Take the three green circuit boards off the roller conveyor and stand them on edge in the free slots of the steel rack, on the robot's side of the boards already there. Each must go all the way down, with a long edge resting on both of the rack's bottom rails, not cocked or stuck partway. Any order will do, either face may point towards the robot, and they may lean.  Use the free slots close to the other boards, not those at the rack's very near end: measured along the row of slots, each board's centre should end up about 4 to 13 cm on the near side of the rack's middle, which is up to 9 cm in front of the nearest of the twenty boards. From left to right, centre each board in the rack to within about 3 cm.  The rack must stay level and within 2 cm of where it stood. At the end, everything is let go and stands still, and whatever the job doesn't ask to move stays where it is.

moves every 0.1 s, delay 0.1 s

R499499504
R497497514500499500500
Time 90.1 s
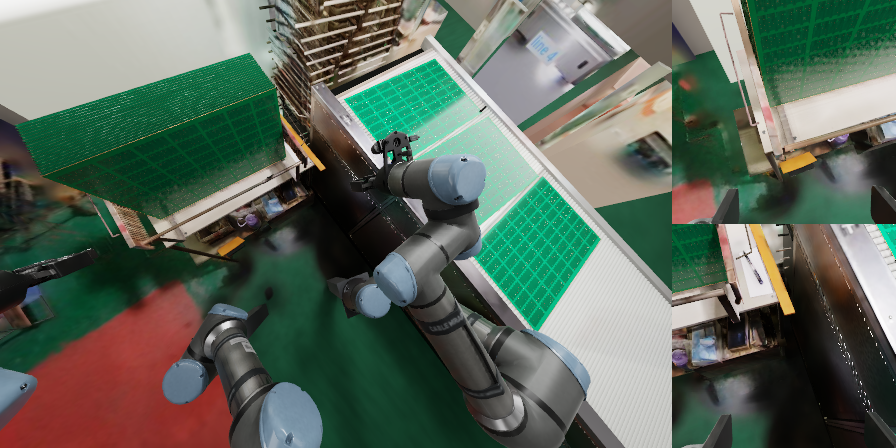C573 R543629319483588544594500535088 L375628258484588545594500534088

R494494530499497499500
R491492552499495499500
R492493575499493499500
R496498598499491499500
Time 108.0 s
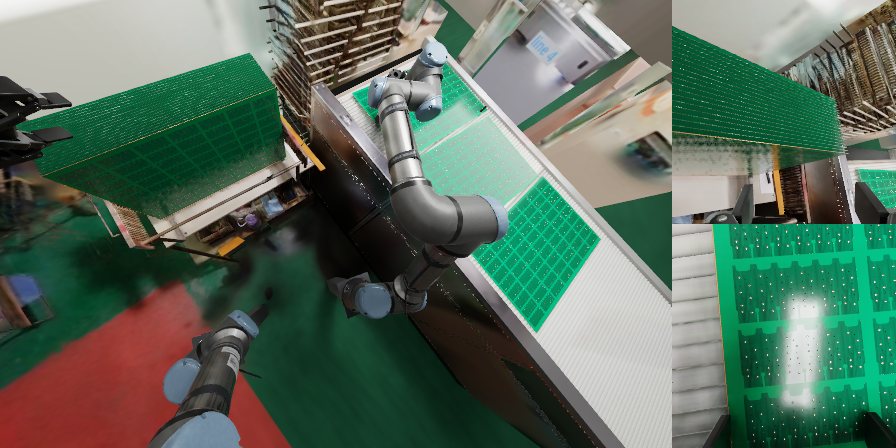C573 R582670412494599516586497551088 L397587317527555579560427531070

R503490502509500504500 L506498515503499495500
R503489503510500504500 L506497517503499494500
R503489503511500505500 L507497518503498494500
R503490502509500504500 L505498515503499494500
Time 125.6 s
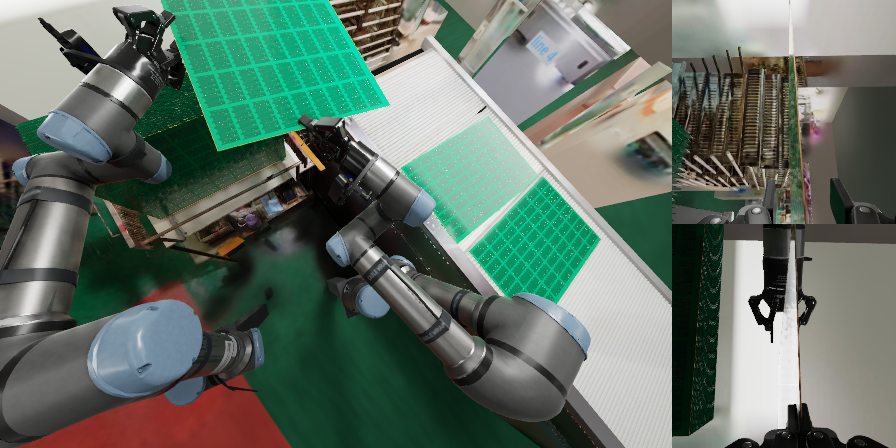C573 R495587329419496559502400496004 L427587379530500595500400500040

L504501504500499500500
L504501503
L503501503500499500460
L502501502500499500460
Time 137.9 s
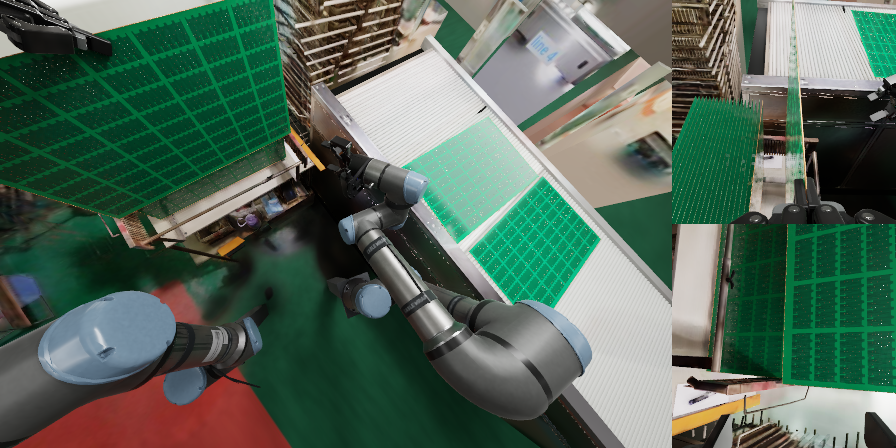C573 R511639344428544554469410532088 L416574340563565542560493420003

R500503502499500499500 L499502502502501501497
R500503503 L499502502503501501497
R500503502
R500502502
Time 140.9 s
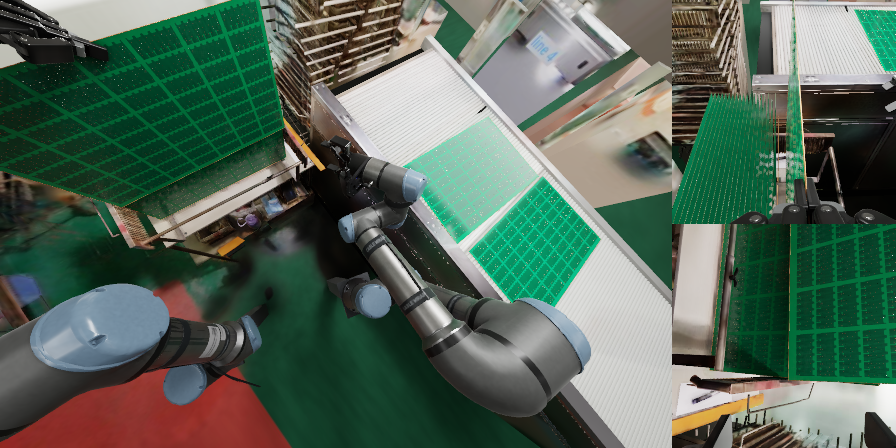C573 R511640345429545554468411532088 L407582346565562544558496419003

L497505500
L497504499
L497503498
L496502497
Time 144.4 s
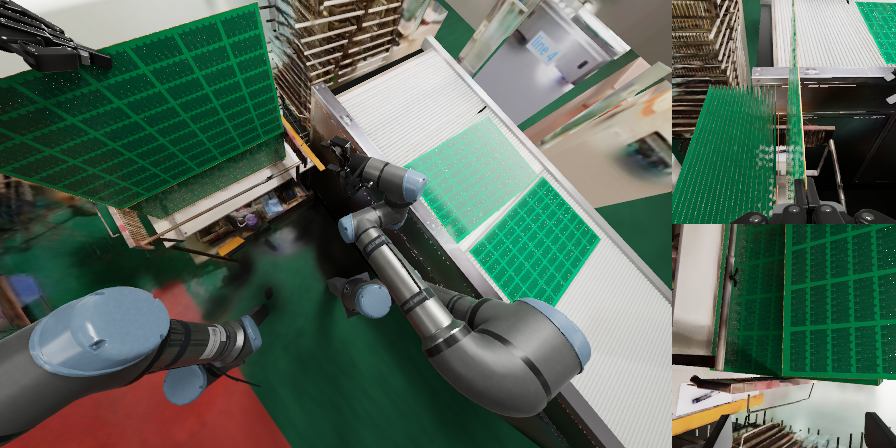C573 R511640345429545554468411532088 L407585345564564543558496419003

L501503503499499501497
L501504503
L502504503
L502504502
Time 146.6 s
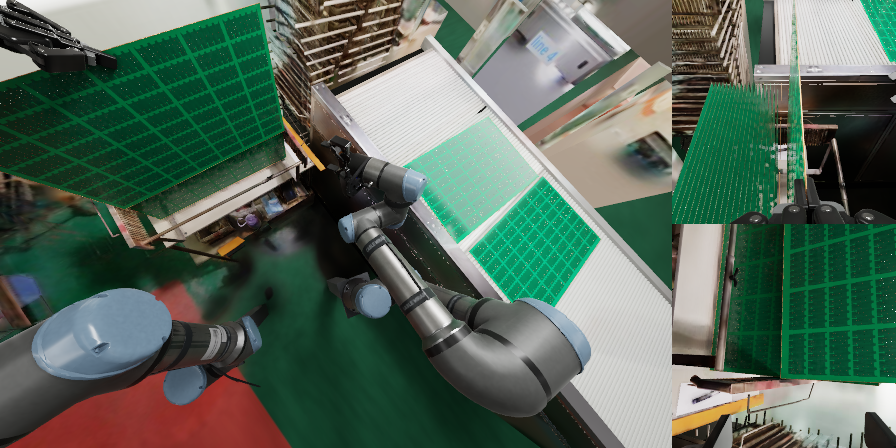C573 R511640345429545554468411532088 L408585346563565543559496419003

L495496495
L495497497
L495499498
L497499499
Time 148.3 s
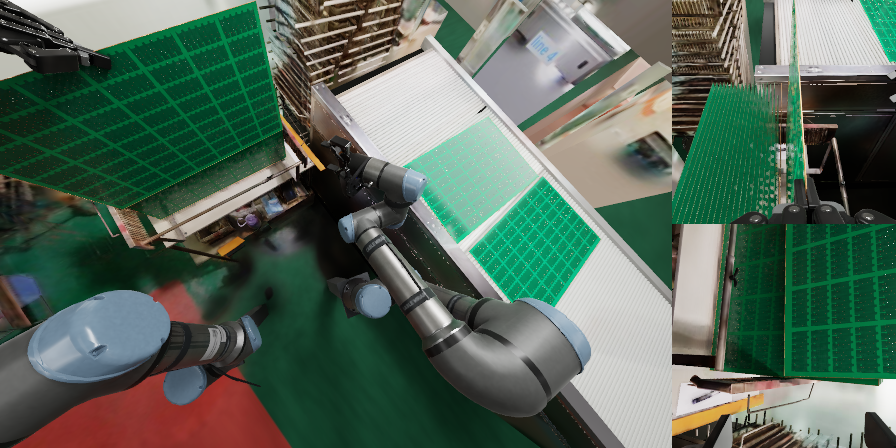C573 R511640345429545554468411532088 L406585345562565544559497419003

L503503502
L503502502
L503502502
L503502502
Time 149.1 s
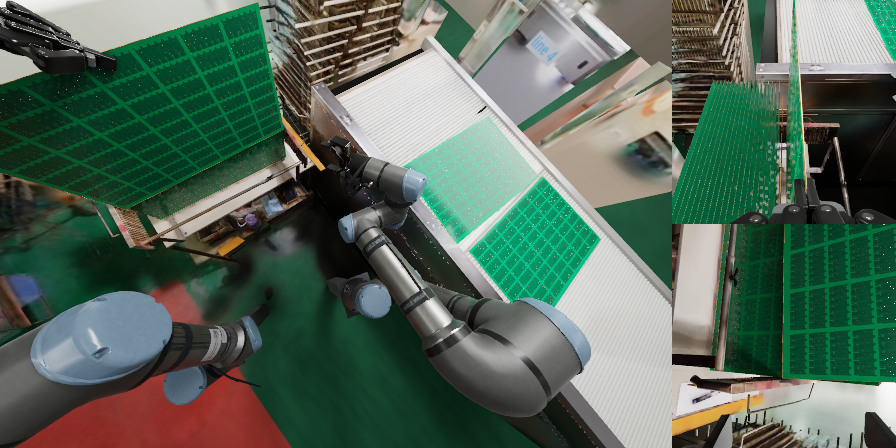C573 R511640345429545554468411532088 L407586346562566544560497420003

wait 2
L498499498
L496497497
L495497496
L494497496
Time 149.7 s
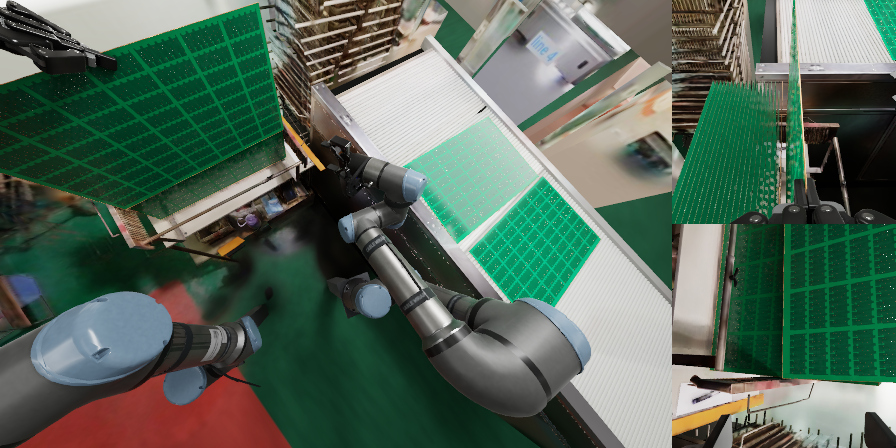C573 R511640345429545554468411532088 L407585345562566543560497420003

L494498497
L496499498
L497500499
L498500500
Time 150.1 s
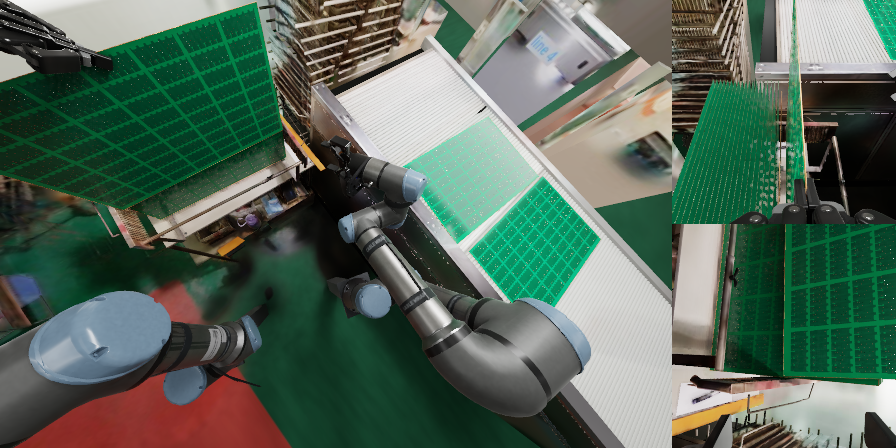C573 R511640345429545554468411532088 L406585345562566543560497420003

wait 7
L501500500500501499497
L502500499
L502501500
L502501500
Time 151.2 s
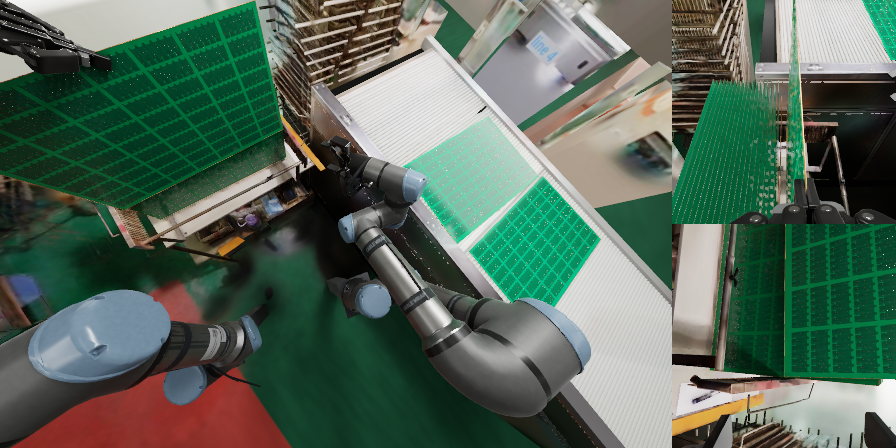C573 R511640345429545554468411532088 L406585345562565543559497420003

L502502501500500501497
L502502501
L502503501
L503503501
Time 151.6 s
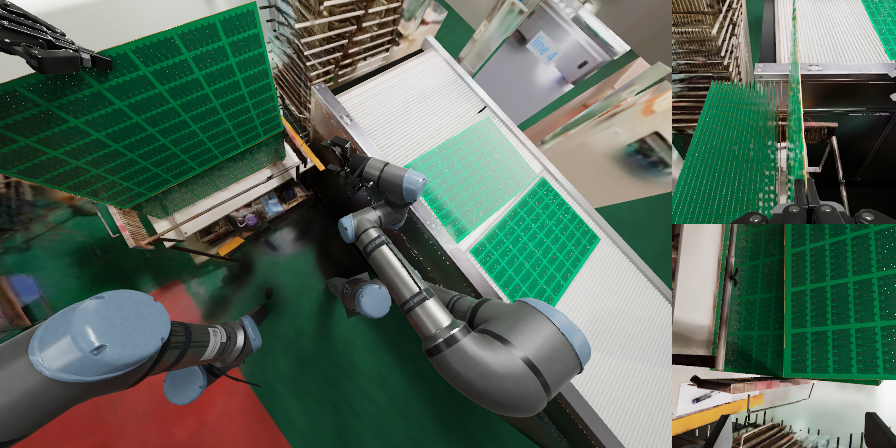C573 R511640345429545554468411532088 L406586345562565543559497419003

L503502500
L504501501
L504501501499500501497
L504502501
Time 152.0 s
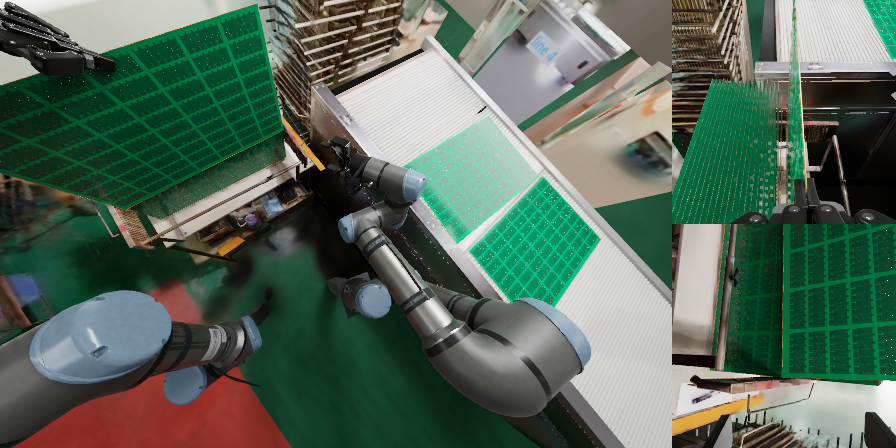C573 R511640345429545554468411532088 L407586345562566543559497420003

L503501500
L502501501
hold
hold
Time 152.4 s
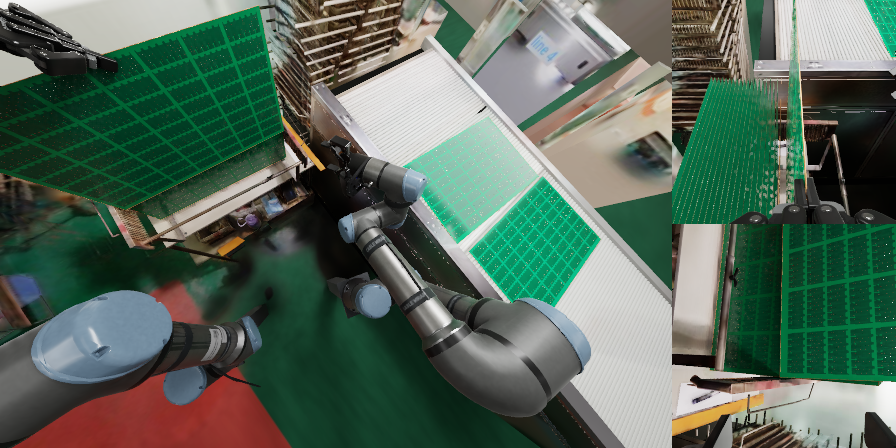C573 R511640345429545554468411532088 L408587346561567543559497420003

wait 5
L502504501499500501497
L503507502
L505513504498500502497
L507517505498500502497
L508518505498500502497
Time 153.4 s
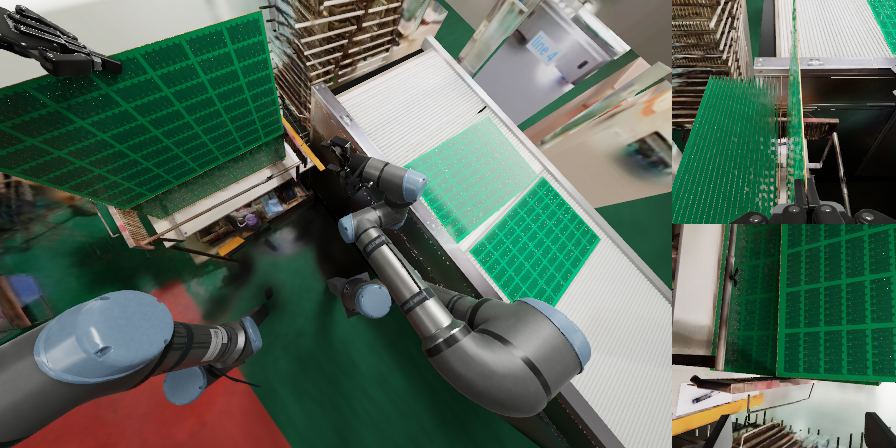C573 R511640345429545554468411532088 L408589346560568542559497420003

L507520504
L506521503
L504523502499500501497
L503520501
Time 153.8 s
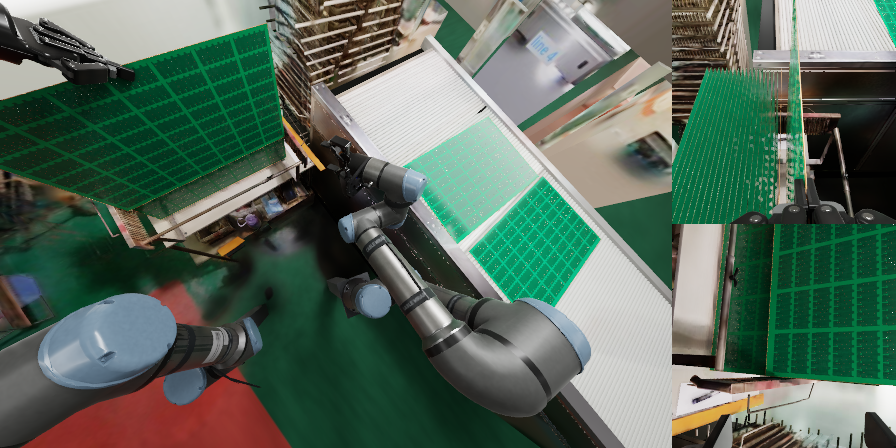C573 R511640345429545554468411532088 L410594348560569541559497420003

L502520500
L502521500
L501522500
L501523499
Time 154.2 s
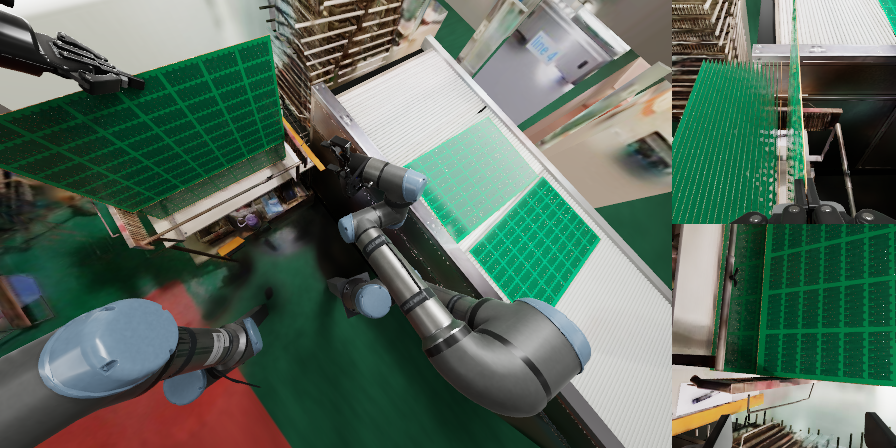C573 R511640345429545554468411532088 L410599348559569541559496420003

L501524499
L501521499
L501521499
L501521499
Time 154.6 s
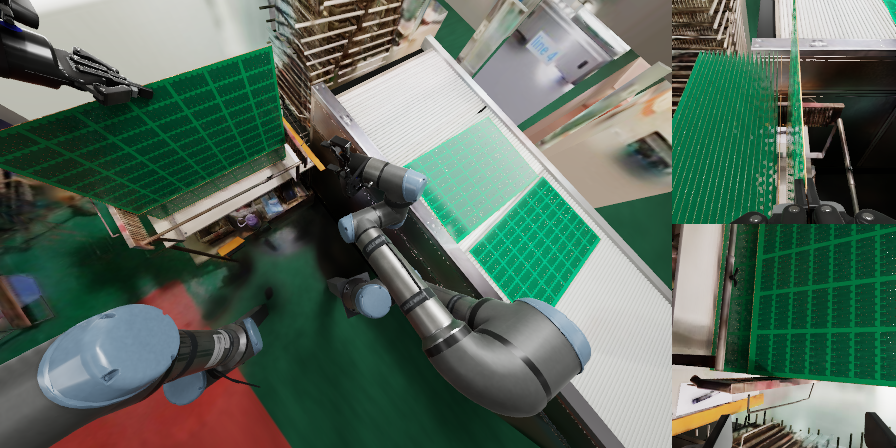C573 R511640345429545554468411532088 L410604348559569541559496420003

L500522499
L500523498
L500524498
L501524498
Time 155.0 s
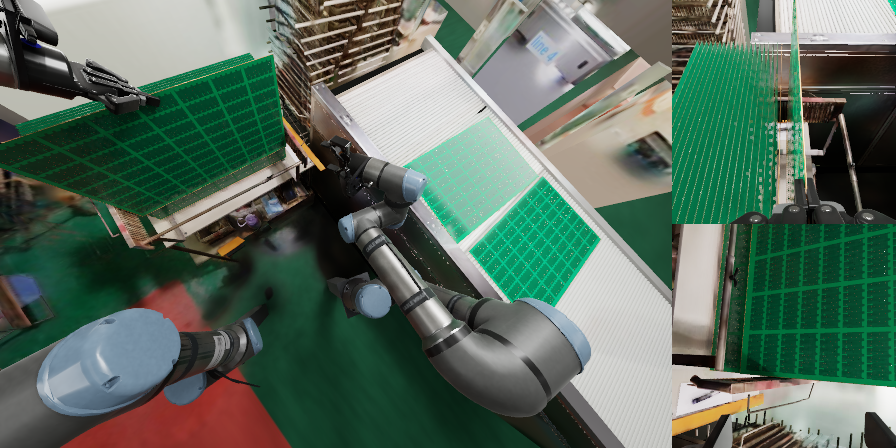C573 R511640345429545554468411532088 L410610348559569541559496420003

L501525498
L501519498
L500519498500500501497
L500519498
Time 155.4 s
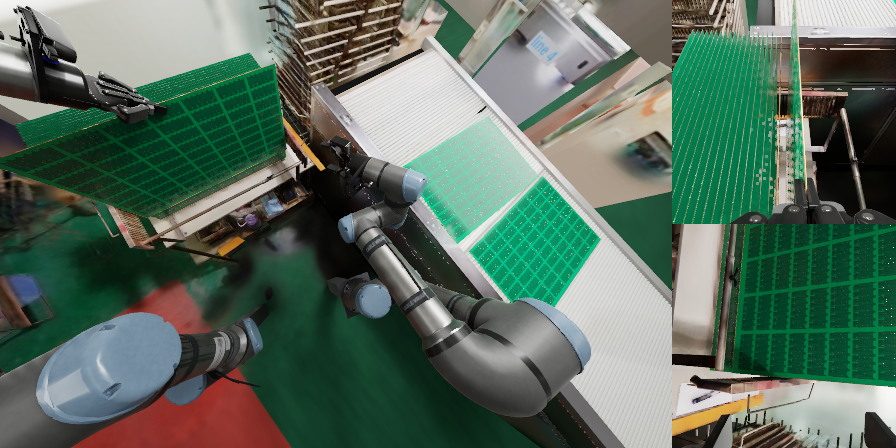C573 R511640345429545554468411532088 L410615348559570541559496420003

L500521499
L501523499
L501524499
L501524499
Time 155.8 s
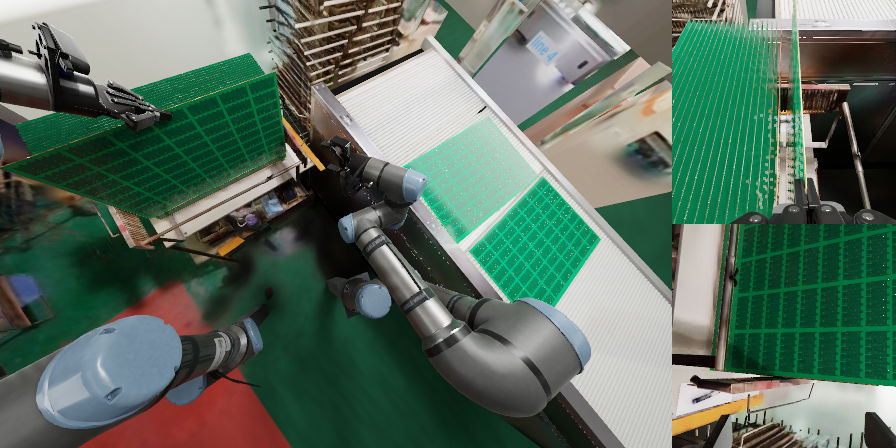C573 R511640345429545554468411532088 L410620348559570541559497420003

L501520498
L501520499
L501521499
L500522499
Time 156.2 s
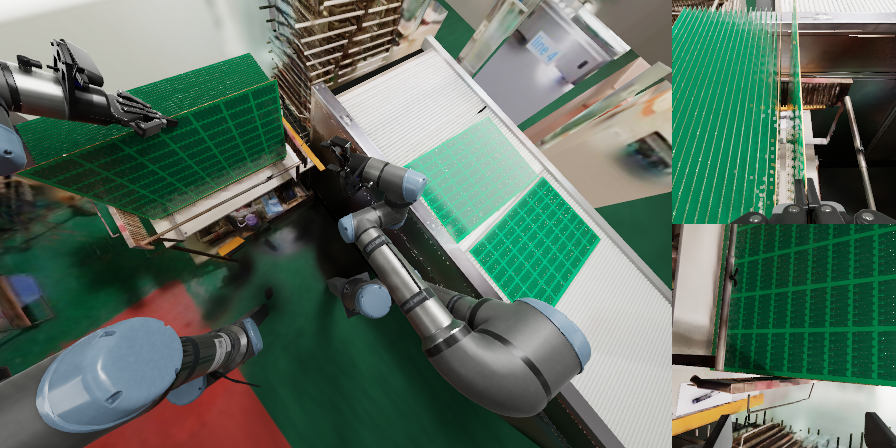C573 R511640345429545554468411532088 L411625347559570541559497420003

L500523499
L500519499
L500519499
L500519499
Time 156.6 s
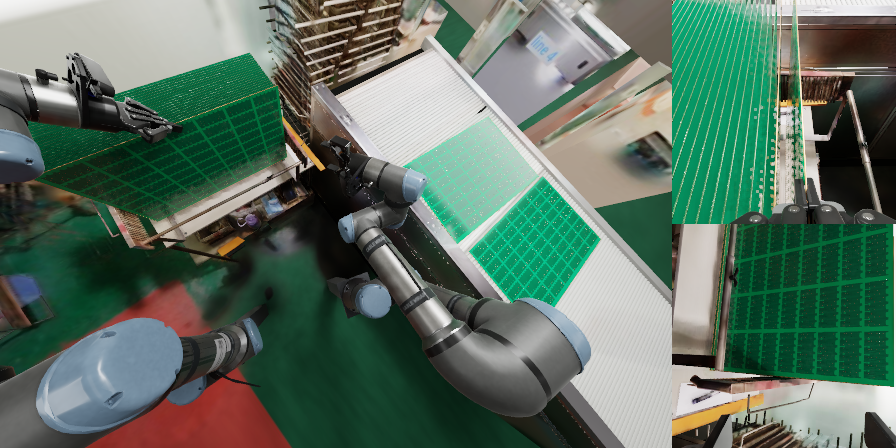C573 R511640345429545554468411532088 L411631348559570541559497420003

L500517499
L500516499
L500511499
L500507499
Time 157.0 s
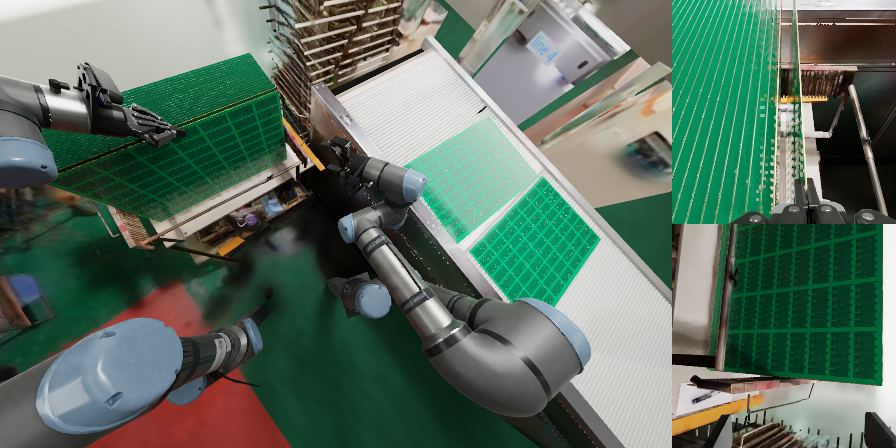C573 R511640345429545554468411532088 L411635348559570541559497420003

L500503499501500500514
L500501499501500500509
L500500499501500500509
L500500499501500500509
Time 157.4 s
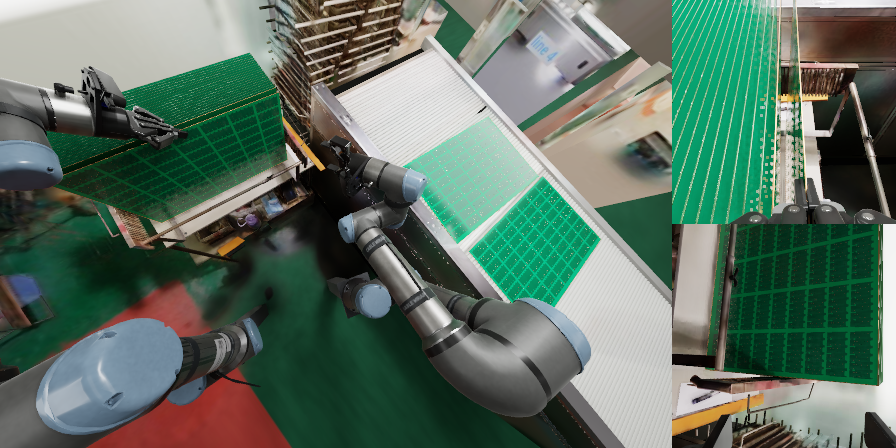C573 R511640345429545554468411532088 L411635347559570541559498420011

hold
hold
hold
hold
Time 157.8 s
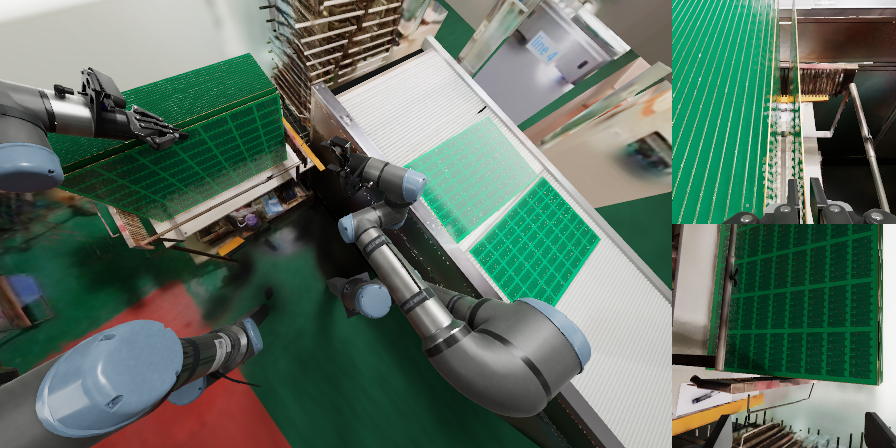C573 R511640345429545554468411532088 L411635347559570542559498420012

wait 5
L500498500
L500496500
L500490500
L500485500
L500480500
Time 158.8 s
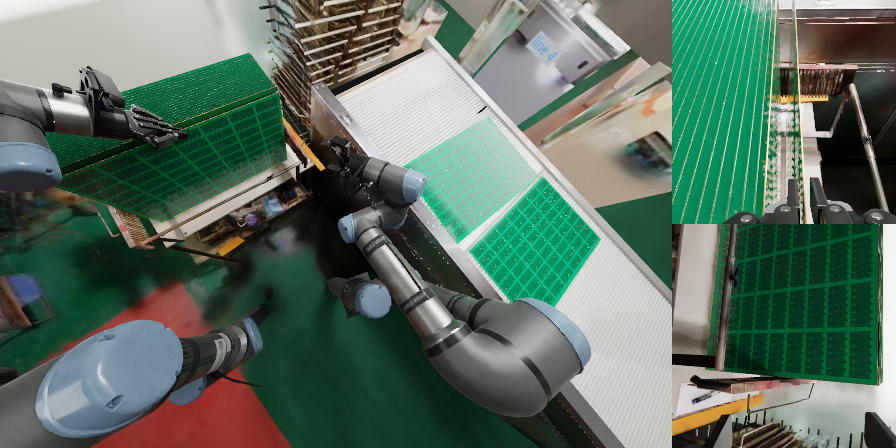C573 R511640345429545554468411532088 L411634347559570541559498420012

L500477500
L498476499
L496476497
L494477496
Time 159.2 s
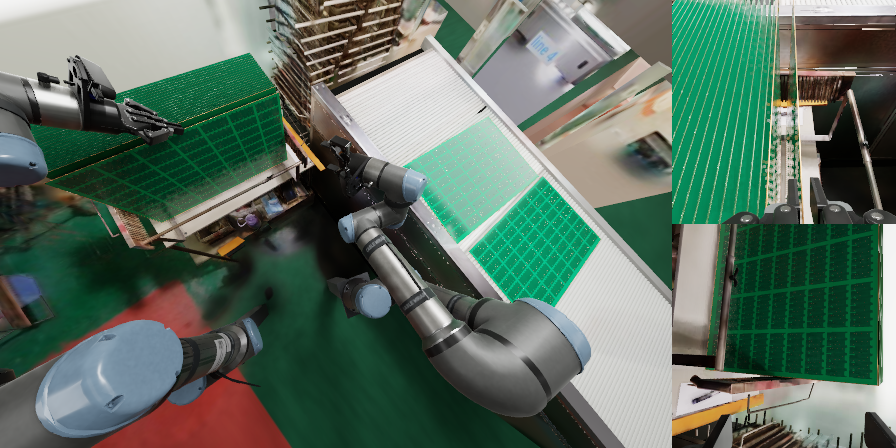C573 R511640345429545554468411532088 L410629347559570541559498420012

L493477495
L492477494
L492477494
L494482495
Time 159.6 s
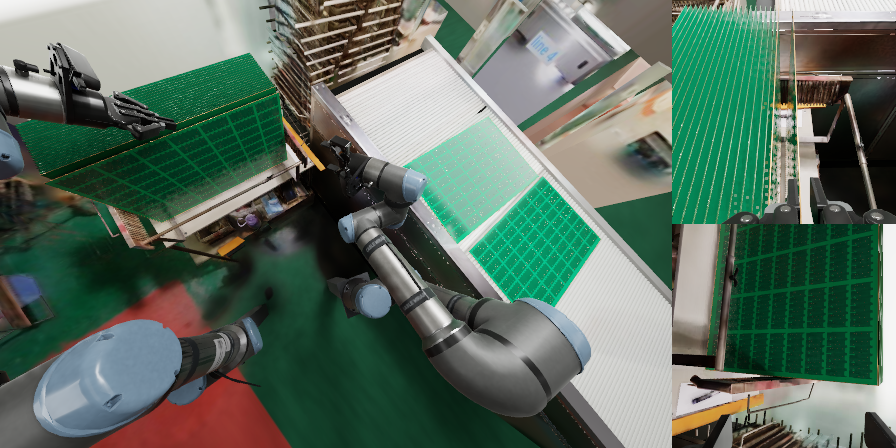C573 R511640345429545554468411532088 L409623346559570541559498420012

L496488497
L497493498
L499496499
L499497499
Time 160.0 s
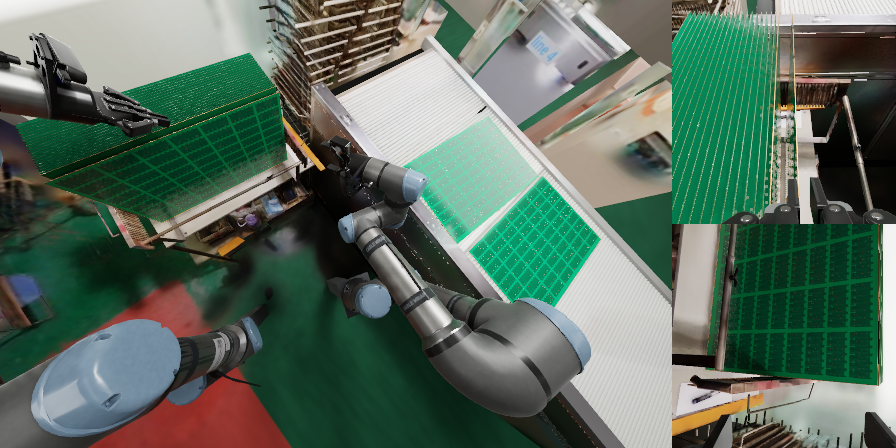C573 R511640345429545554468411532088 L408621345559570541559498420012

hold
hold
hold
hold
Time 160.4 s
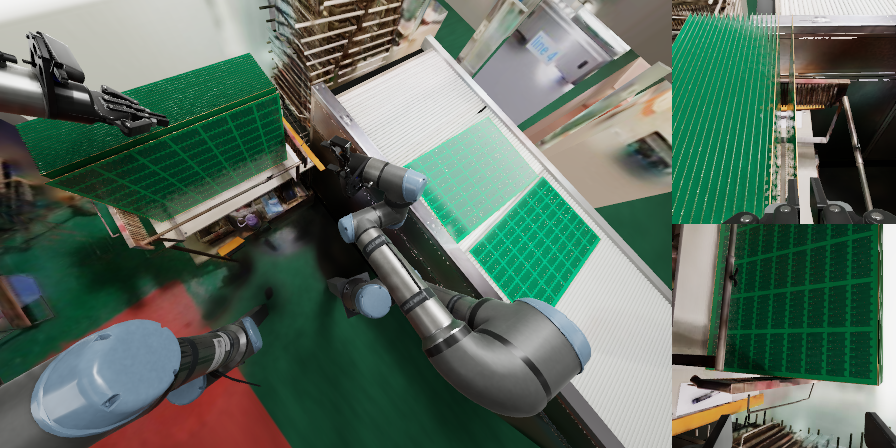C573 R511640345429545554468411532088 L407620345559570541559498420012

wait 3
R504501502499501500500
R516503508496505500500
R535507518490511500500
R559511527484518501500
R585515534477526502500
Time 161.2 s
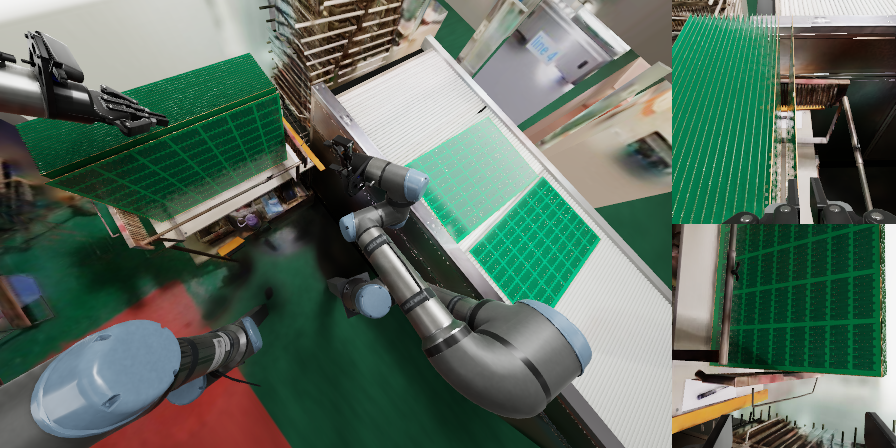C573 R516641347431547555470412538088 L407620345559570542559498420012

R611519536471533504500
R634522532466540506500
R610518522473532505500
R623518513471536507500
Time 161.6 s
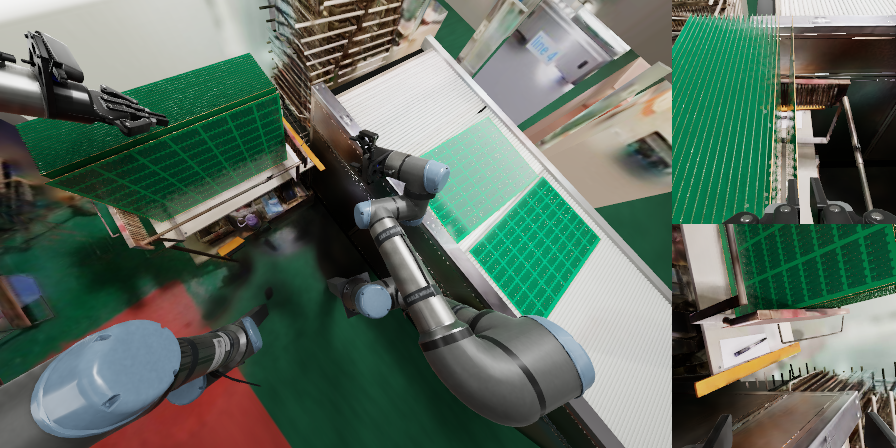C573 R543645356446559559487424564088 L407620345559570542559498420012

R635518501469540510500
R609514497475533509500
R623515485472538511500
R631514471470542514500
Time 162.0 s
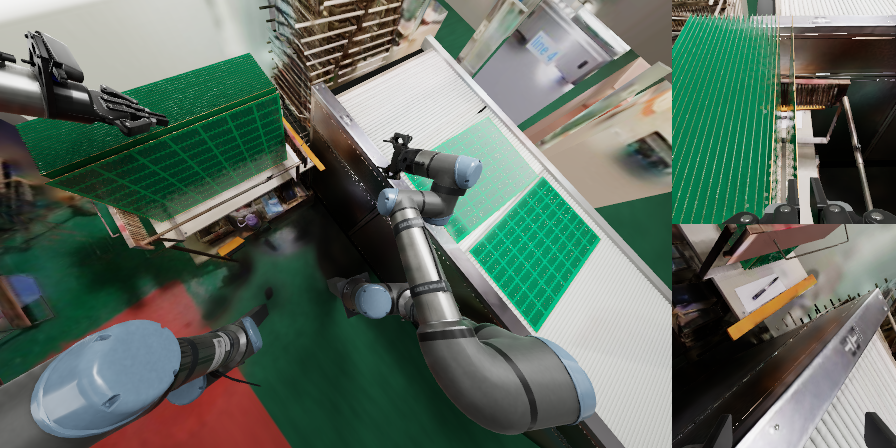C573 R571649357459570559513441580088 L407620345559570542559498420012

R605511473476534511500
R613510460474538514500
R613509449474540516500
R615508437473543518500
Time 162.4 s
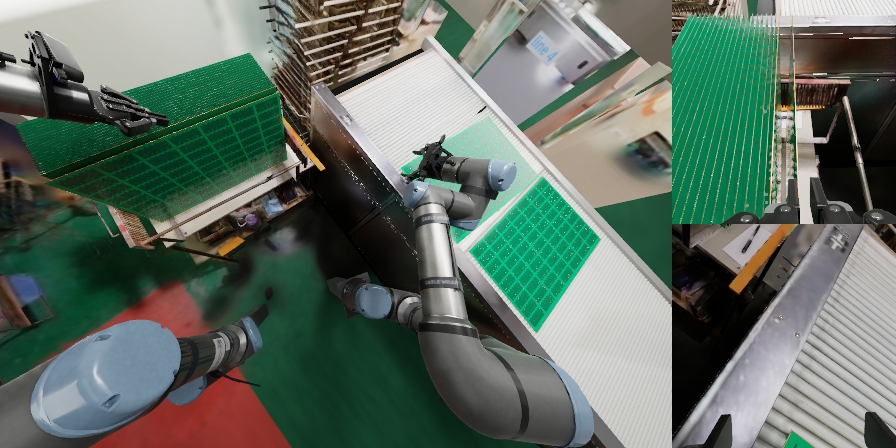C573 R599652349469578554544462581088 L407620345559570542559498420012

R589506447479534514500
R581504444481533514500
R569502445483529513500
R560501448485527512500
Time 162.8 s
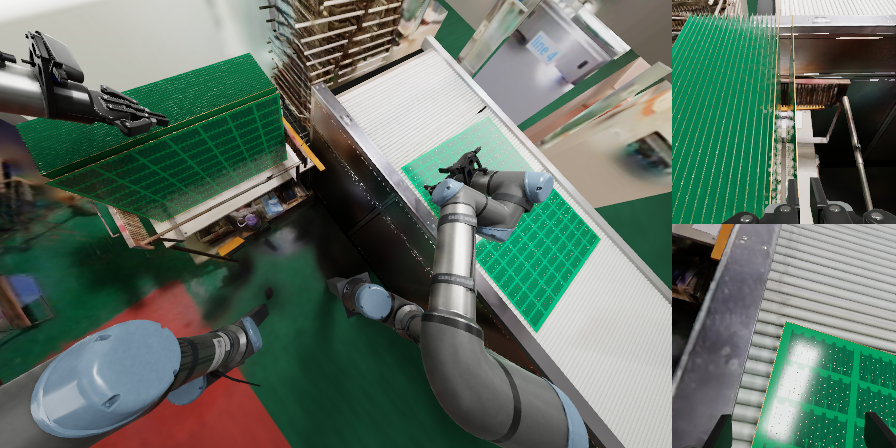C573 R621653335474584547571483569088 L407620345559570542559498420012

R546501457488521510500
R531500470492515507500
R518500482495509504500
R509500491498505502500
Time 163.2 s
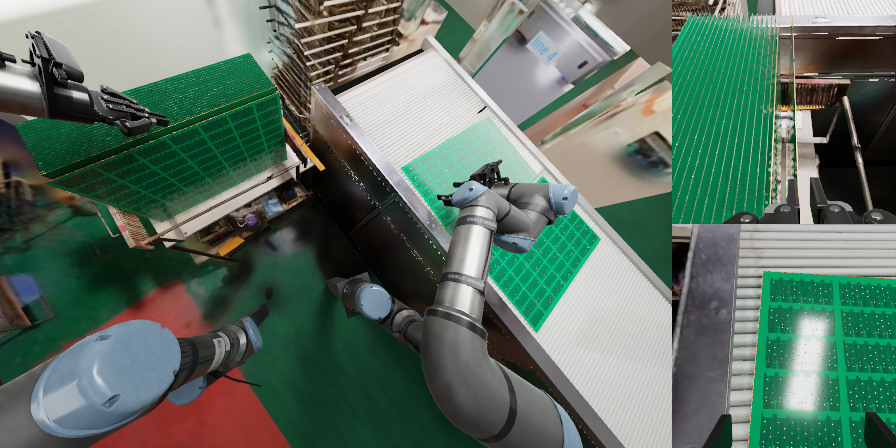C573 R632653326475586544582495557088 L407620345559570542559498420012

R505500496
R502500498
hold
hold
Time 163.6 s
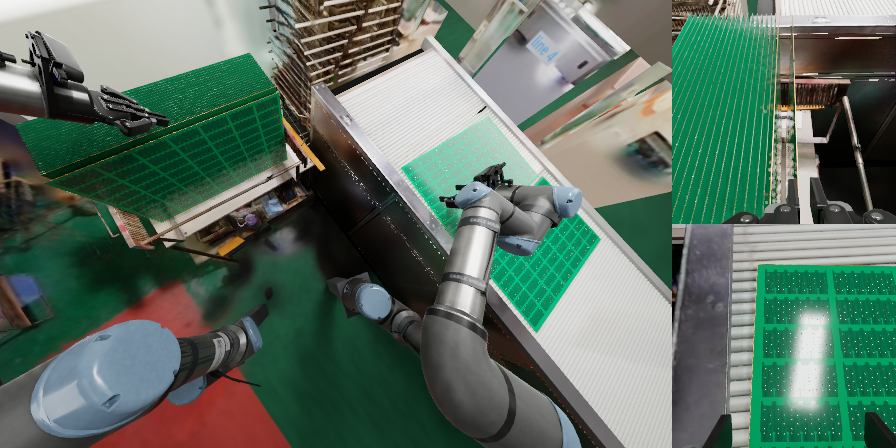C573 R633653325475587543583496555088 L407620345559570542559498420012

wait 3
R500506500494500496500
R501512499487500492500
R501518499481500488500
R501520499478500485500
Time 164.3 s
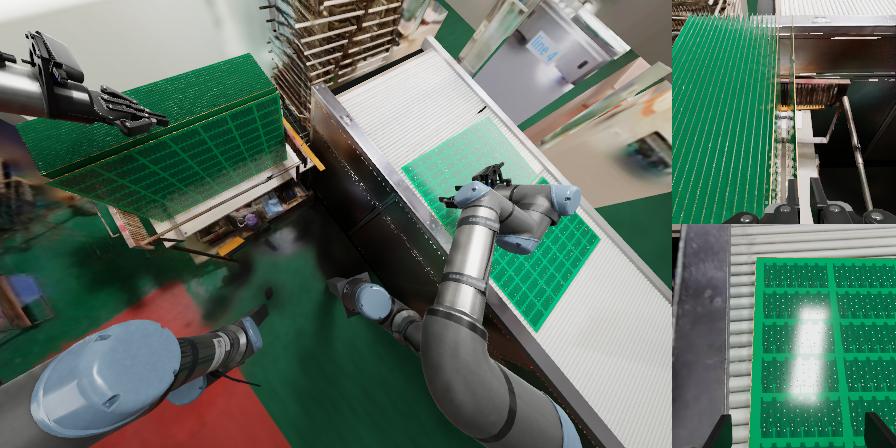C573 R633655324479590538583496555088 L407620345559570542559498420012

R501523498477501484500
R501523498478501485500
R501521499481501487500
R501520499484500489500
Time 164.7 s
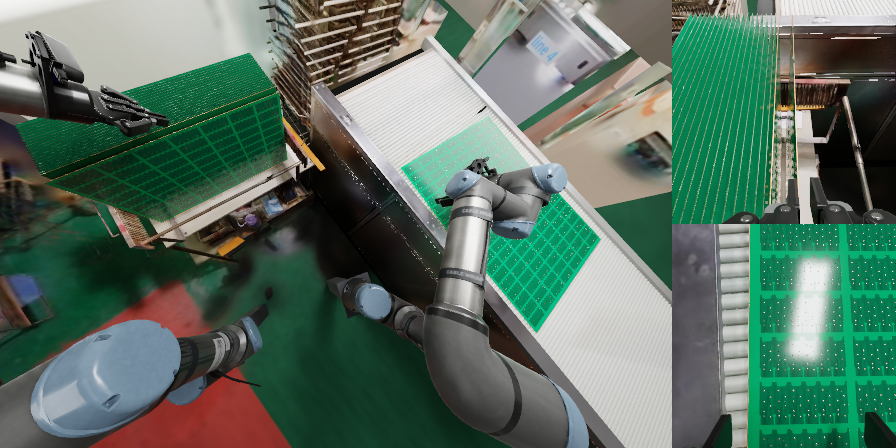C573 R633661324491597521583496555088 L407620345559570542559498420012

R501518500487500491500
R500517500490500493500
R500516500491500494500
R500514500493500495500
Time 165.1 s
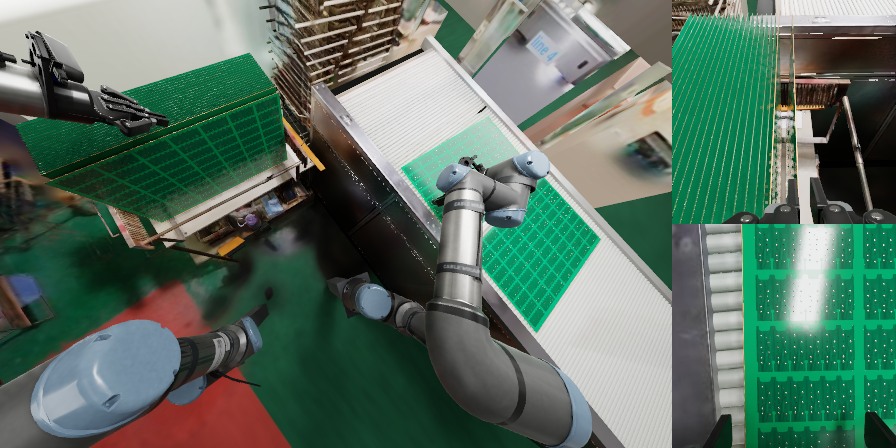C573 R634665323498599511583496555088 L407620345559570542559498420012

R500514500493500496500
R500513500494500496500
R500512500495500497500
R500511500495500497500
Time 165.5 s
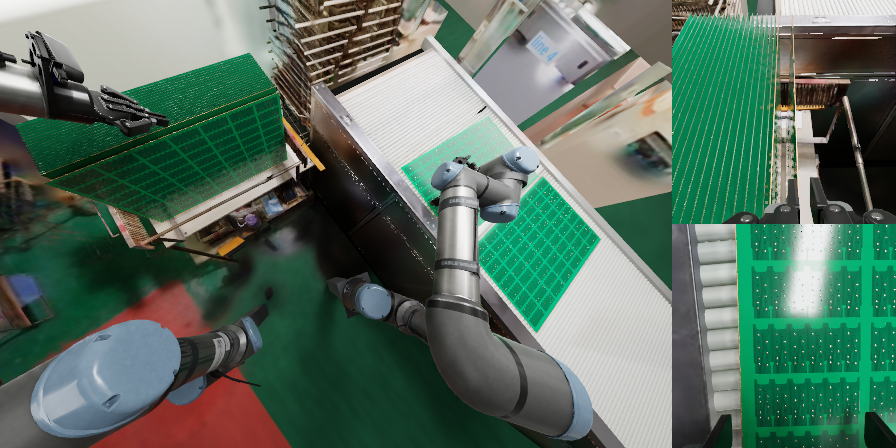C573 R634668323501600506583496555088 L407620345559570542559498420012

R499509500496500498500
R499508500497500499500
R499508500
R499508500
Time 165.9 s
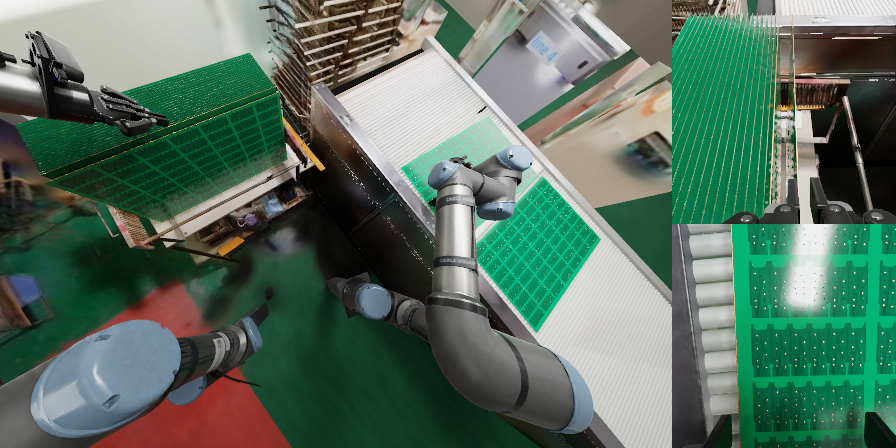C573 R634669323503600503583496555088 L407620345559570542559498420012

R499507500
R500507500
R500506500
R500505500
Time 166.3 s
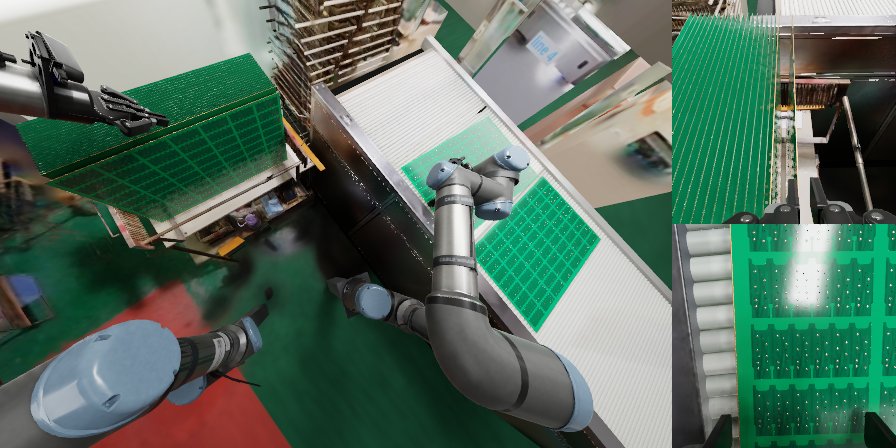C573 R634671323503600503583496555088 L407620345559570542559498420012

R500505500
R500505500
R500505501
R500506501
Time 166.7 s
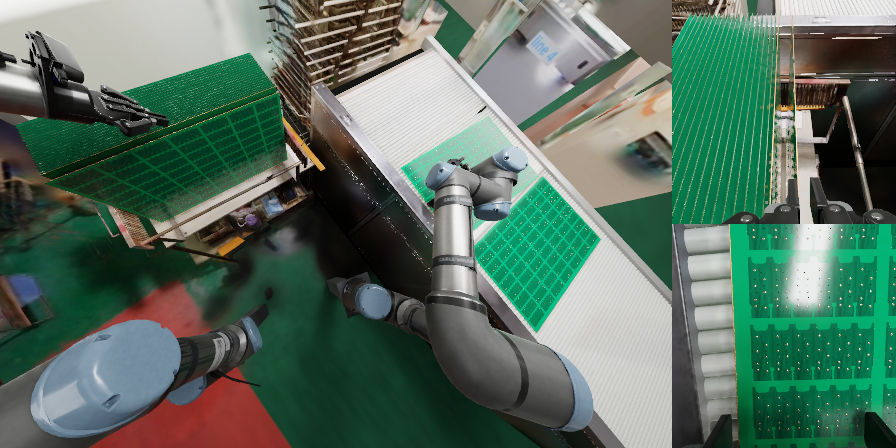C573 R634672323503600503583496555088 L407620345559570542559498420012

R500505501
R500505500
R500505500
R500504500
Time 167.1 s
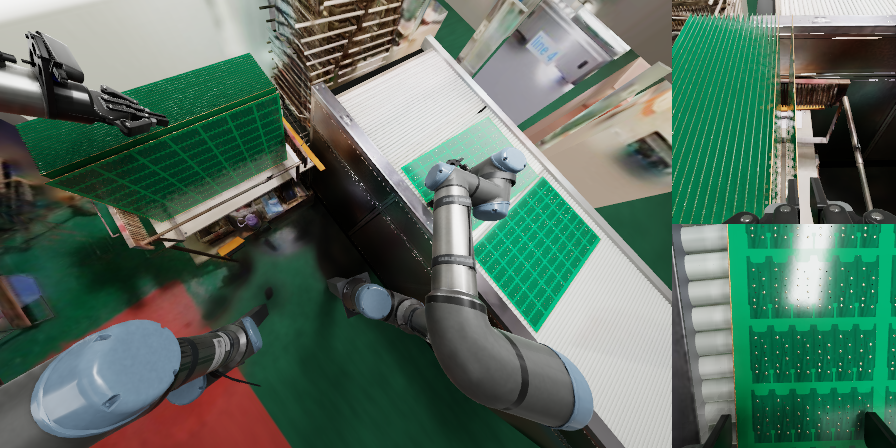C573 R634673323503600503583496555088 L407620345559570542559498420012

R500504500
R500505500
R500504500
R500503500
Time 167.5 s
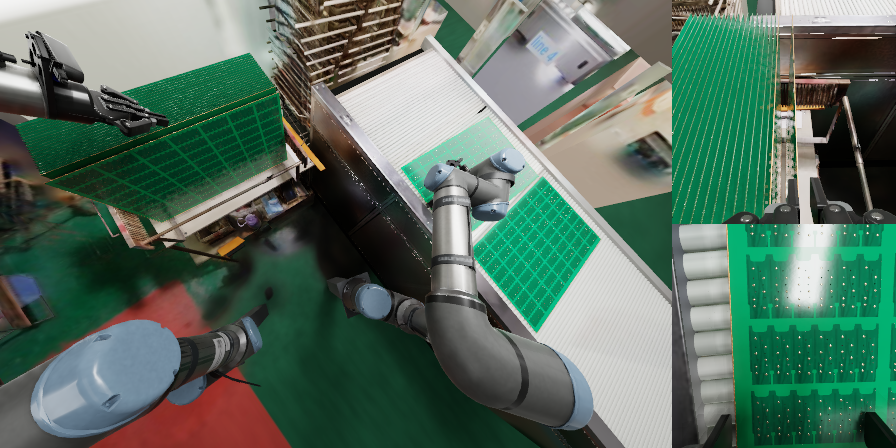C573 R634673323503600503583496555088 L407620345559570542559498420012

R500503500
R500502500
R500502500
R500502500
R500502500
R500502500
R500502500
R500502500
R500502500
R500502500
R500502500
R500502500
R500501499500504500500
R501499497500508500500
R501499497500508500500
R501499497500506500500
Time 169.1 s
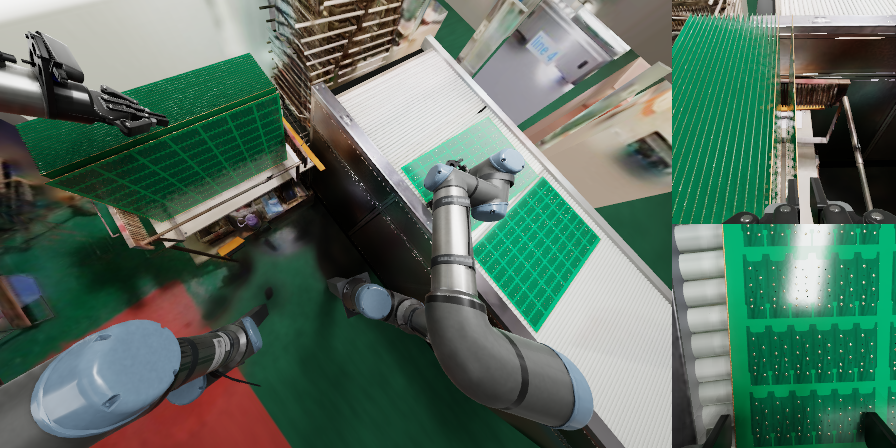C573 R634673323503600503585496552088 L407620345559570542559498420012

R501500499500504500500
R502500500
R503500501
R503500502
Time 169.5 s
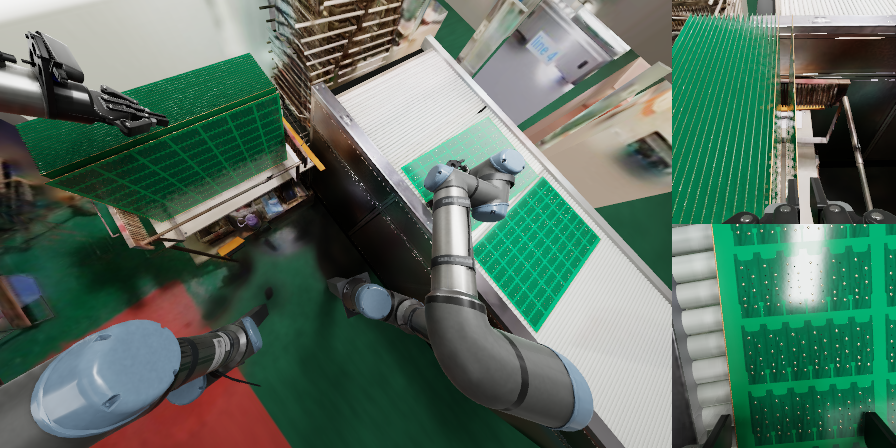C573 R634673323503600503587496550088 L407620345559570542559498420012

R504500503
R505500504
R506499504
R508499505
